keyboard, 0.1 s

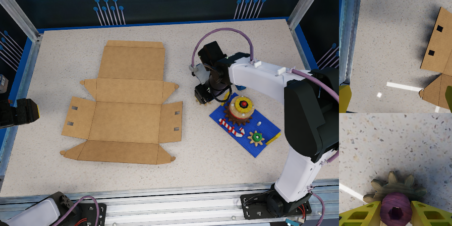R 123 673 387, -14 97 21, 82 0 58, 28. L -423 505 224, -9 94 33, 97 1 23, 93. Camera 696, -1 91 42, 100 1 0

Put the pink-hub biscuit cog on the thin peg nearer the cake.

R> r17 s1 x5
